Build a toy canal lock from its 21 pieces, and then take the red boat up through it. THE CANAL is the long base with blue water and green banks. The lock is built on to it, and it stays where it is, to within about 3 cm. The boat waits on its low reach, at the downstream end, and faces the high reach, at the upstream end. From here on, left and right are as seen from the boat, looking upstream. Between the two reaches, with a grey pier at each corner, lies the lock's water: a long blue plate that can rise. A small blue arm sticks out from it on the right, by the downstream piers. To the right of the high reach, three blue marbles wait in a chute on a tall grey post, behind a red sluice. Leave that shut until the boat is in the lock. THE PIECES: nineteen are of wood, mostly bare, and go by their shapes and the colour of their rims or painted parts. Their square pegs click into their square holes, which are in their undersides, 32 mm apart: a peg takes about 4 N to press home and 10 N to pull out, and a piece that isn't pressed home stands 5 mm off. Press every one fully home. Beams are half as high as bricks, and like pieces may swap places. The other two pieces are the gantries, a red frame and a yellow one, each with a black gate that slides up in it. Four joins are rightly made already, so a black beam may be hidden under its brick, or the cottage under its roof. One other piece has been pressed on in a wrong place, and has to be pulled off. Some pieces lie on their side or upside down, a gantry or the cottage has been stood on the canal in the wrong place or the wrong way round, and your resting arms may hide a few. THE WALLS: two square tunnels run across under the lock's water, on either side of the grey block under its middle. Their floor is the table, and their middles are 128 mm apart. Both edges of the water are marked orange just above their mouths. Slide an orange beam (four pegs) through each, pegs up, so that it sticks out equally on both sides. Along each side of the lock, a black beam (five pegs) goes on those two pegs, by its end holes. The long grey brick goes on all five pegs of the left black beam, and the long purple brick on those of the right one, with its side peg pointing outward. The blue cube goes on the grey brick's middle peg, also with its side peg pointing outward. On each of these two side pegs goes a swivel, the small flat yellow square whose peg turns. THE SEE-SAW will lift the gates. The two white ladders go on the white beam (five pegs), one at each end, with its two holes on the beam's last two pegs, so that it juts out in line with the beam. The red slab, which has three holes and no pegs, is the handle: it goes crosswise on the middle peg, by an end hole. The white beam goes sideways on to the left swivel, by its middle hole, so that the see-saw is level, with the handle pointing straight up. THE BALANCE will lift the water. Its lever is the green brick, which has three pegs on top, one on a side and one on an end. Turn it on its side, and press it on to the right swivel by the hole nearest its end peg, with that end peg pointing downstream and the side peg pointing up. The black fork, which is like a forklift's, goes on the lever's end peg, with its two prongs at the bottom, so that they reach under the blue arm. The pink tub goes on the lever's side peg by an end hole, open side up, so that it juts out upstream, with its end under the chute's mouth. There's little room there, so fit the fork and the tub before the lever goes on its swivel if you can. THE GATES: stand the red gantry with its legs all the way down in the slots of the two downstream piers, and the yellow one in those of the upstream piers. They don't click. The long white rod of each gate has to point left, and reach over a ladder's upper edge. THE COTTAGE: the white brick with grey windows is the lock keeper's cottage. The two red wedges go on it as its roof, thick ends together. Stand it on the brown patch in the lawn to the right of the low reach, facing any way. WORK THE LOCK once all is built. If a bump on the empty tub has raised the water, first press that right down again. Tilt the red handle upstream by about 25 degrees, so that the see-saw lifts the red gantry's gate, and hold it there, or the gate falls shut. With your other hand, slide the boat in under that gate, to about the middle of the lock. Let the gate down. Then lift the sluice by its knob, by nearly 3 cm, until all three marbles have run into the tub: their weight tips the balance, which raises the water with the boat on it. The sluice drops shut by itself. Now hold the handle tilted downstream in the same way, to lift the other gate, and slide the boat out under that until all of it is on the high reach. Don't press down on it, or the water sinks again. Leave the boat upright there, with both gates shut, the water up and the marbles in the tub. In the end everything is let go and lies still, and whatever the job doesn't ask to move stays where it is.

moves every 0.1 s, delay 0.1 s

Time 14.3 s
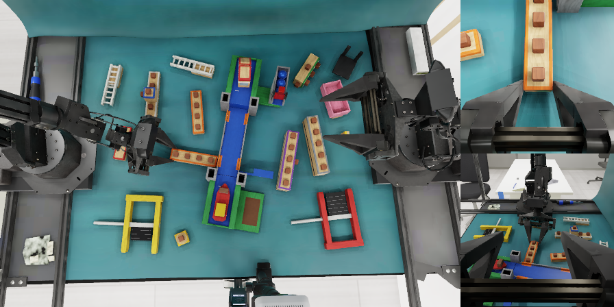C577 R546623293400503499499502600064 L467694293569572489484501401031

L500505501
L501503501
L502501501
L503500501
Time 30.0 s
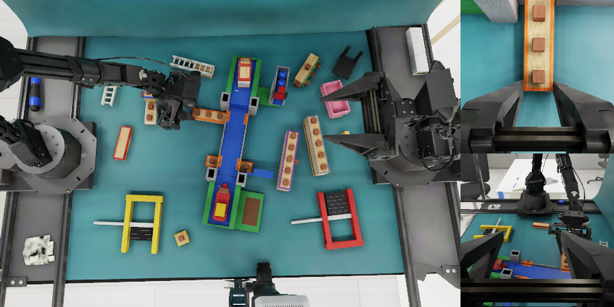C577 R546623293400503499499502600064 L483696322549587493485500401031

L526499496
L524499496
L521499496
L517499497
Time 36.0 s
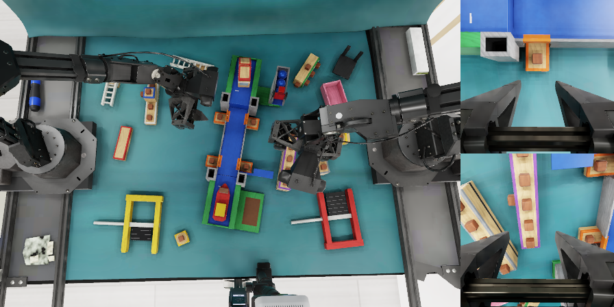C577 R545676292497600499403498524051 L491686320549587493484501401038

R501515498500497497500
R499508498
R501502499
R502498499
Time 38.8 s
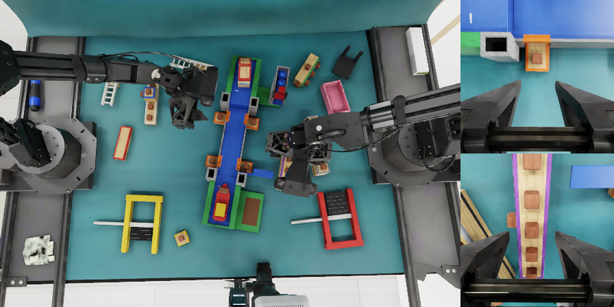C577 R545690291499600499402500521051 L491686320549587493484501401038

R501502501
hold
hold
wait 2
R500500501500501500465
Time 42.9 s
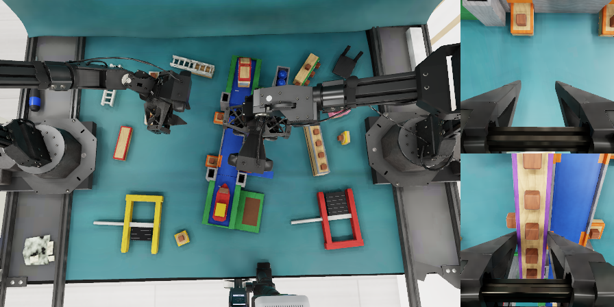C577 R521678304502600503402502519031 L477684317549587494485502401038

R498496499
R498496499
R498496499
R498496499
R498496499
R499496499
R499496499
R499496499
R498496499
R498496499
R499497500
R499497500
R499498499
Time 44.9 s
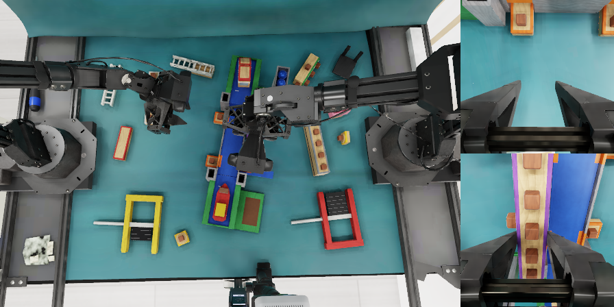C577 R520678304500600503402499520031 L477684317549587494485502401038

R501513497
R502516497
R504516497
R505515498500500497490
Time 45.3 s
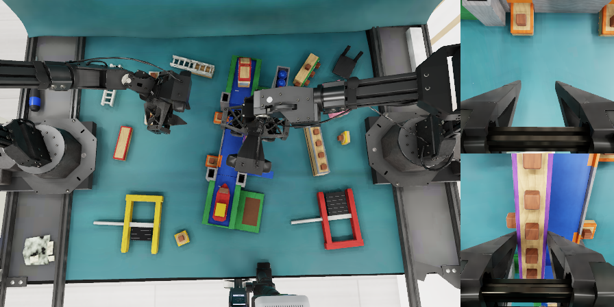C577 R519678304498600503402497520031 L477684317549587494485502401038

R506513499500500497490
R506512499500500496490
R506512499500500496490
R505512499500500496490
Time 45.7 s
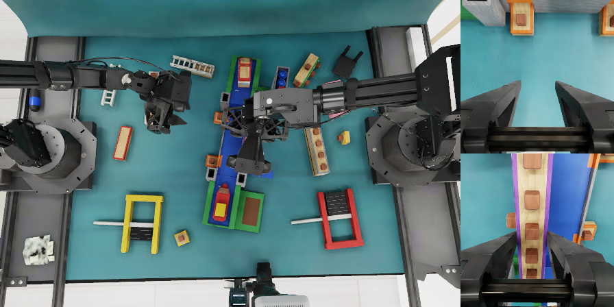C577 R519679304498600504402497520031 L477684317549587494485502401038

R505510499
R504508499
R504507499
R504507499
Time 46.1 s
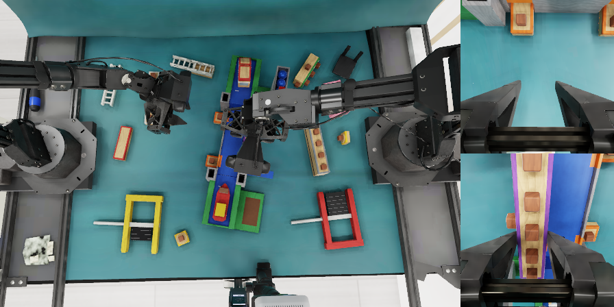C577 R520680304499600504402499521031 L477684317549587494485502401038

R502501499500499499490
R500495500500500500490
R500493500
R500492500
R498491500
R497490500
R499496501502499501490
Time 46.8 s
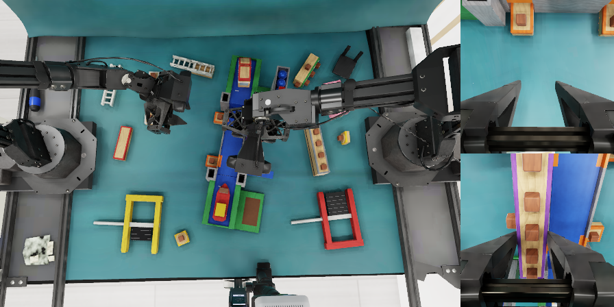C577 R521680304502600504402501521031 L477684317549587494485502401038

R502502502505499500490
R501504501504499500490
R500505499
R499505498
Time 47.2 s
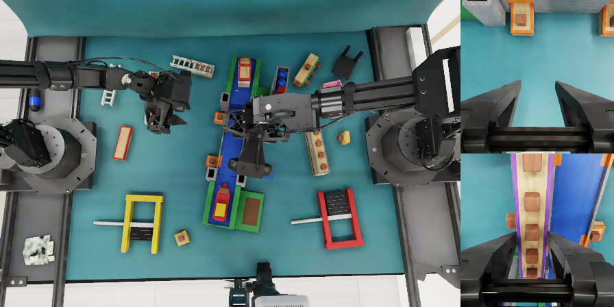C577 R521681304502600508402500519031 L477684317549587494485502401038

R498505499
R499504500
R500502500
hold
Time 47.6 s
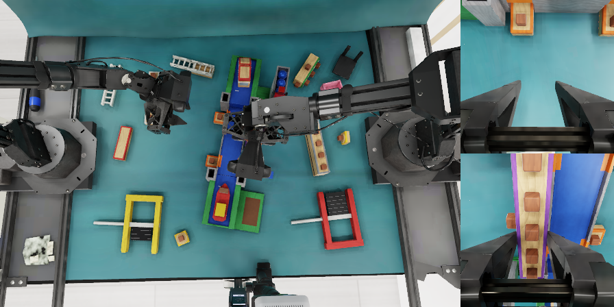C577 R521682303502600508402500519031 L477684317549587494485502401038

hold
R499500501
R499499501
hold
R499500501
R499500500
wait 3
R499498501
R499498500500501501490
R499498501
R499499501
hold
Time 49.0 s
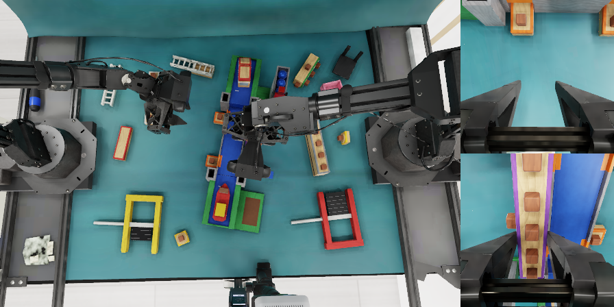C577 R521682303501600508402500520031 L477684317549587494485502401038

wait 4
R499500500
R500501500
R500502501
R501502500
R502503500
R502504500
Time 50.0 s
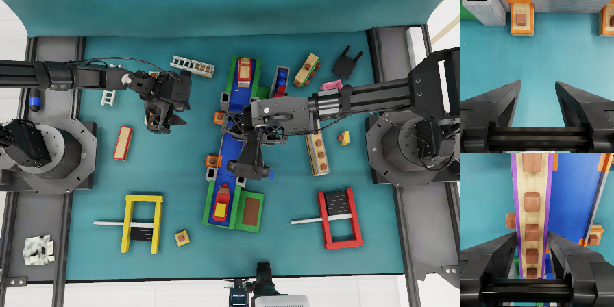C577 R520682303501600508402499520031 L477684317549587494485502401038

R503505500
R503504500
R502503500
R503503500
R502503500
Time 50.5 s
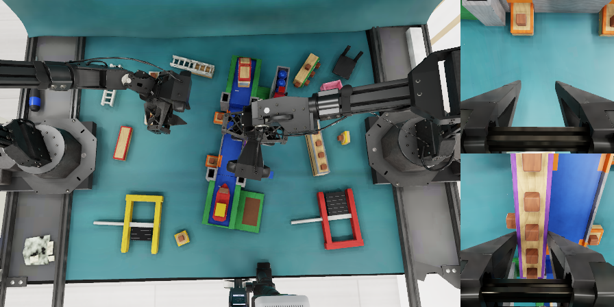C577 R520682303500600508402499520031 L477684317549587494485502401038

R503504500
R503503500
R502502500
R501501500
hold
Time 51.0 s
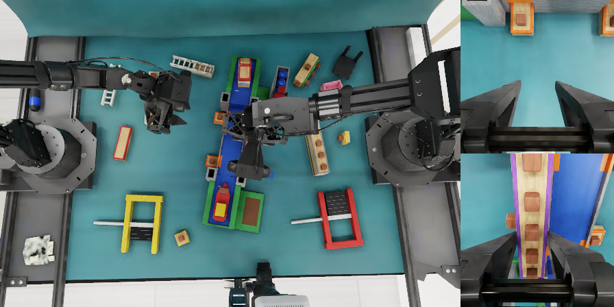C577 R521683303501600508402499520031 L477684317549587494485502401038

hold
R502500501
R502500503
R501500503
R500500503501501500490
R498499500
R498499497500500500490
R499499495
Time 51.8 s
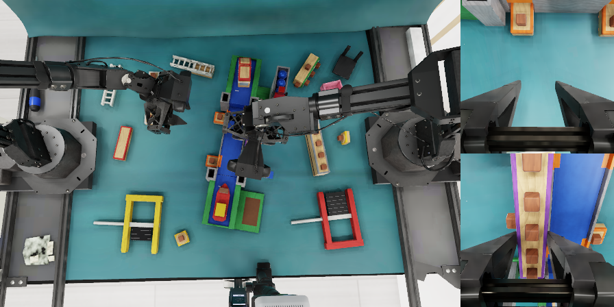C577 R521683304501600508402499521031 L477684317549587494485502401038

R500500495
R499500498
R500500500
R500501500
R499501499
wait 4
R499500499500498500490
R498500499
R498499500
R498499500
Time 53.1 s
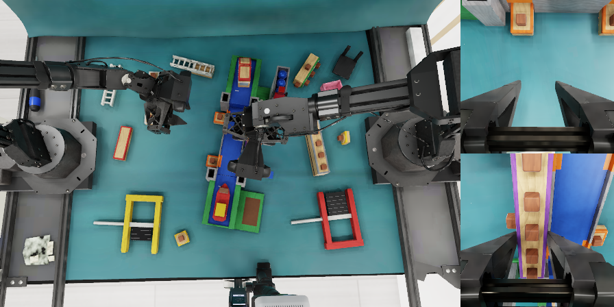C577 R521684304501600508402500520031 L477684317549587494485502401038

R498498500
R498498500
R498498499
R498499500
R497498500
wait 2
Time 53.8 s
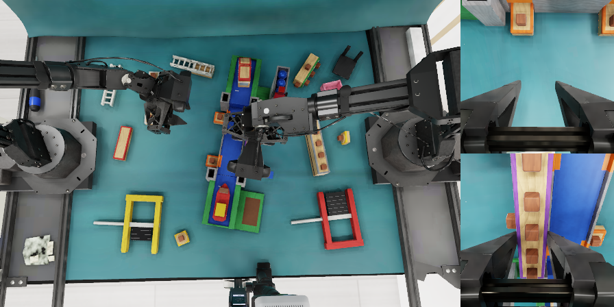C577 R520683304501600508402499519031 L477684317549587494485502401038

hold
hold
hold
R500499499
hold
R500500499
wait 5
R500501500499499500490
R500501500498499500490
R500502500
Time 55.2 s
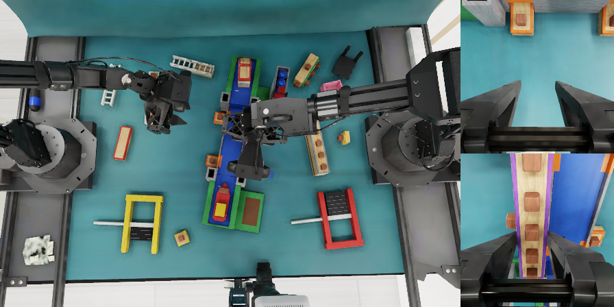C577 R520683303501600508402500518031 L477684317549587494485502401038

R500503501
R500503501
R501504500
R501504500
R501504500
R502504500
R502504500
R502504500
R501503500
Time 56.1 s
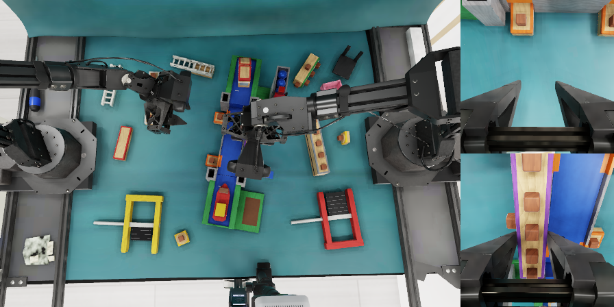C577 R520684304501600507402499518031 L477684317549587494485502401038

R501503500
R501503500
R502503499
R502501499
R502501500
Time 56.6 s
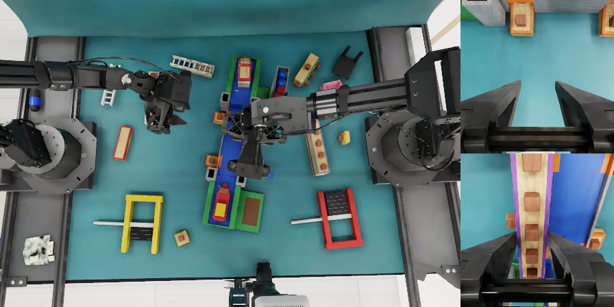C577 R520684304500600507402499518031 L477684317549587494485502401038

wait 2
R502503500498500499490
R502507501496500499490
R503510501496501498490
R505512500498500498490
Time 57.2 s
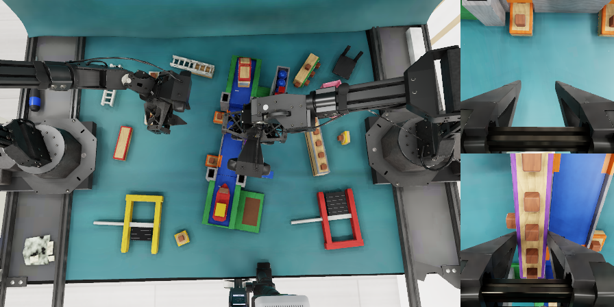C577 R520685304500600504402500518031 L477684317549587494485502401038

R506515500499500497490
R507517499499500496490
R507518499500500495490
R508516499500500495490
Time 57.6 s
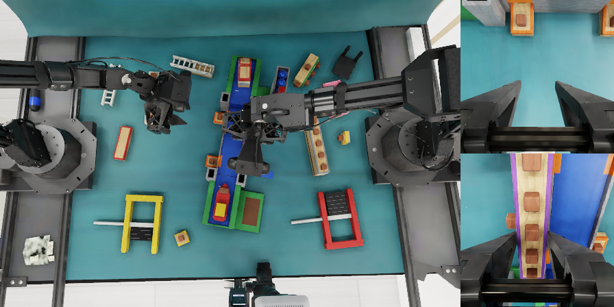C577 R520686304501600503402500518031 L477684317549587494485502401038

R508516499500501495490
R508516499500501496490
R503507500500500498490
R499498500500500501490
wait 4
R500500500500500500520
R500500500500500500520
R500494500500500500514
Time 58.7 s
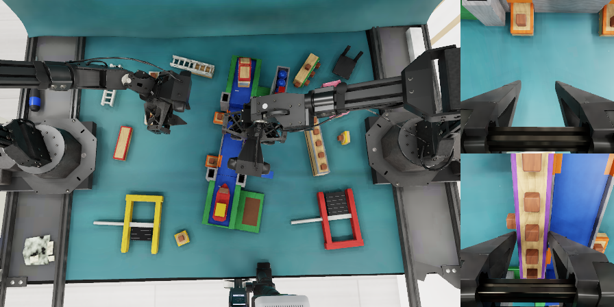C577 R520687304501600503402500518048 L477684317549587494485502401038

R500488500
R499478500
R497469499
R494464500501500503500
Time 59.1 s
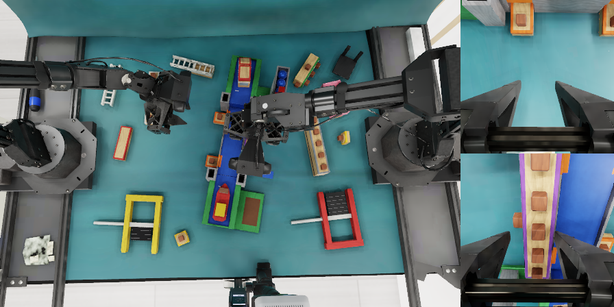C577 R522684304504600503402503519049 L477684317549587494485502401038

R493465500500500504500
R493474500500500504500
R494482500500500504500
R494487501501500503500
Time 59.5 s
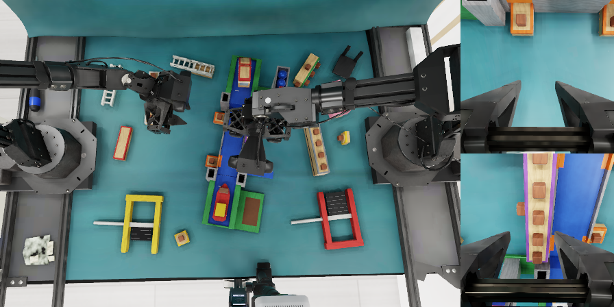C577 R522679303504600502402503519049 L477684317549587494485502401038

R495488501501500503500
R494487501501500503500
R494488501500500503500
R495490501
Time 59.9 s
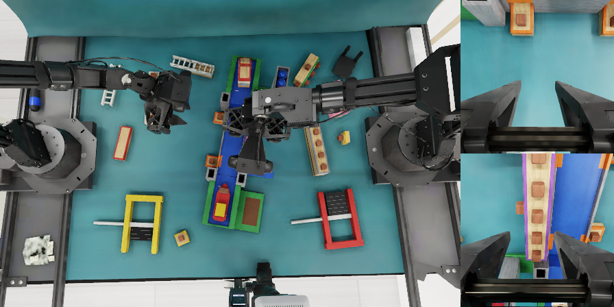C577 R521677303502600503402502518049 L477684317549587494485502401038

R497494501
R499497501
R499498501
hold
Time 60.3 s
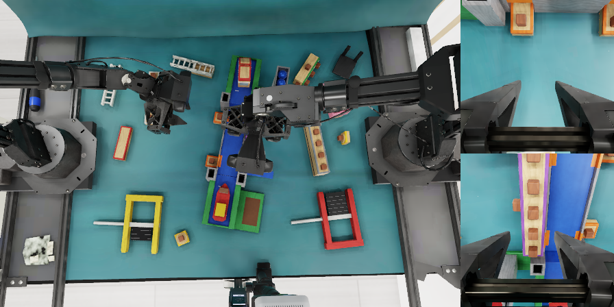C577 R520675303501600503402500518049 L477684317549587494485502401038

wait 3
R513498499500498500500
R525494498501497499500
R542494496500494499500
R552497494499490498500
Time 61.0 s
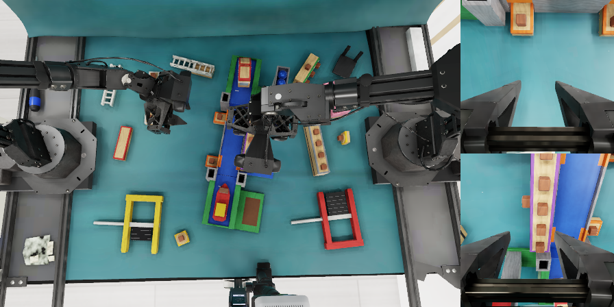C577 R527673303500600503401500515049 L477684317549587494485502401038

R563500492498487499500
R571504491498486498500
R571509491498487498500
R568514492498488498500
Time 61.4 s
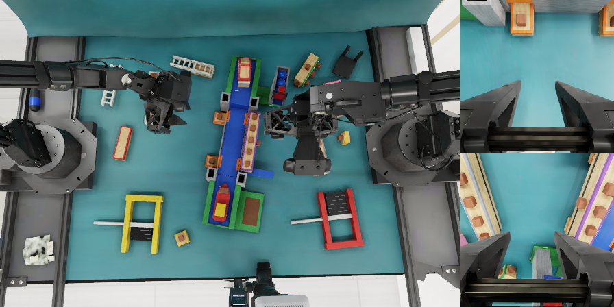C577 R548671301499600501400499498049 L477684317549587494485502401038

R555520493499491497500
R543524494499493497500
R526528496499496496500
R515529497499498496500
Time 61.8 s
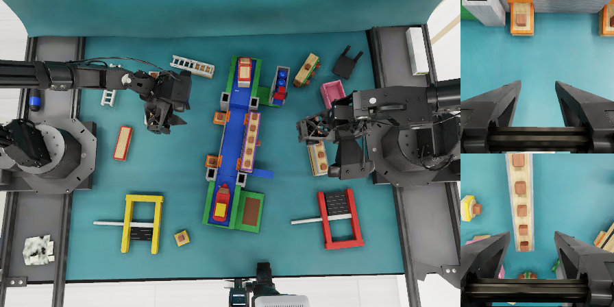C577 R562675299497600500401497489049 L477684317549587494485502401038

R508522498500499496500
R508517499500500496500
R508513499500500495500
R508512499500500495500
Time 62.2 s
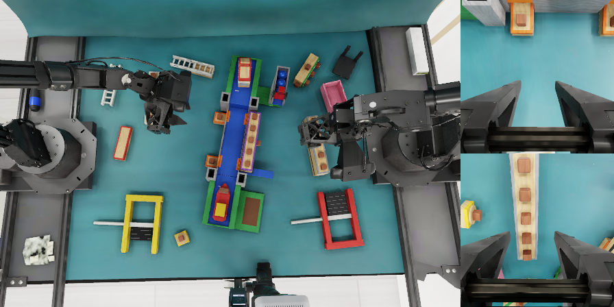C577 R563678299496600500401496488049 L477684317549587494485502401038

R508511499500500495500
R507511499500499495500
R506508499500500496500
R504505500
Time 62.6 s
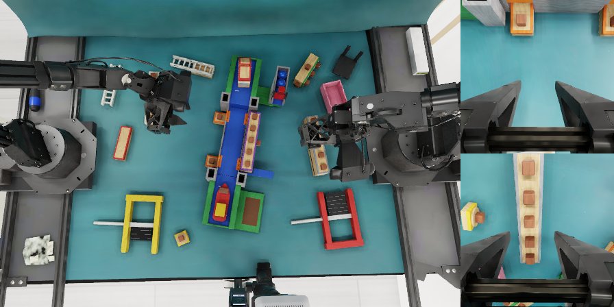C577 R564680299499600499401499488049 L477684317549587494485502401038

R502503500
hold
hold
hold
